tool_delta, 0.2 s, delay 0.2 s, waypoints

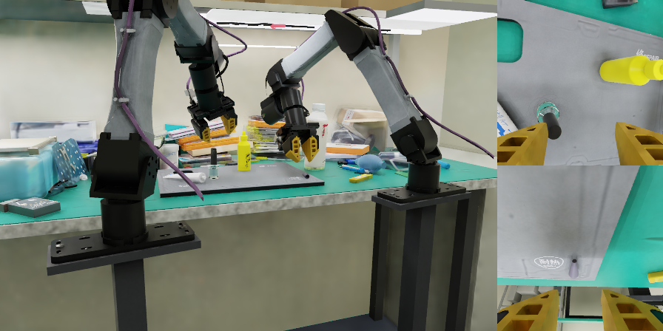R 142 180 1015, 14 87 -47, 95 2 32, 28. L -80 114 1003, 15 88 45, 87 -33 36, 48. Camera 238, 0 19 98, 100 1 0

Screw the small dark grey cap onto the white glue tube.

R489497503504493500499 L503452453520484470498
